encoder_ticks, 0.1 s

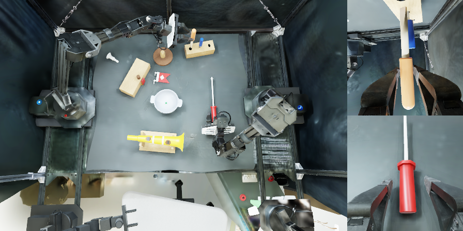R joints 43 29 34 -42 83 161, -36 -221 22, 89 2 -45, 3 -100 0, 46. L joints 39 34 -10 -72 36 -87, 303 -104 158, -3 -87 -49, 100 -5 4, 19. Camera -266 -8 1058, 21 -1 -98, -1 -100 1
2534,2376,2433,1570,2987,3875,46,2497,2430,1934,1234,2458,1053,19

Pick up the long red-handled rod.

2520,2386,2440,1560,2972,3885,45,2500,2451,1935,1225,2458,1063,0
